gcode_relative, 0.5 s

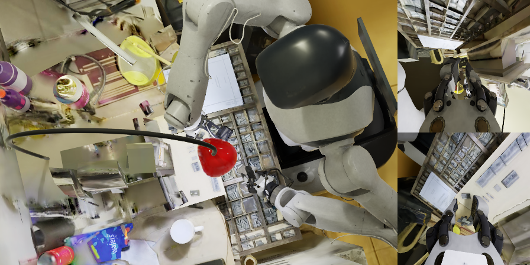R 327 -28 158, -19 19 -96, 78 62 -3, 33. L 222 148 63, 45 -67 -59, 88 45 16, 11. Camera 419 219 1805, -5 -15 -99, -95 32 0

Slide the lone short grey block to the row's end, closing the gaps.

T1 G91 G1 X-0.1 Y-0.5 Z-0.2 A-0.4 B0.2 C1.8 S33.7
T2 G91 G1 X0.0 Y0.0 Z0.0 A0.0 B0.0 C0.0 S10.0
